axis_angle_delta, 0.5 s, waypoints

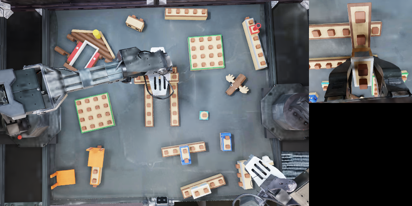R -176 -291 139, 1 0 -100, -71 -71 0, 44. L 133 -7 61, 0 -1 -100, 100 1 0, 31. Camera -8 15 856, 7 1 -100, -3 -100 -1

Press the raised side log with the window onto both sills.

right position: 0.0 0.0 0.0; gripper: 4.5
left position: 0.0 0.0 -0.5; rotation: -0.03 0.93 0.36 0.3; gripper: 0.0
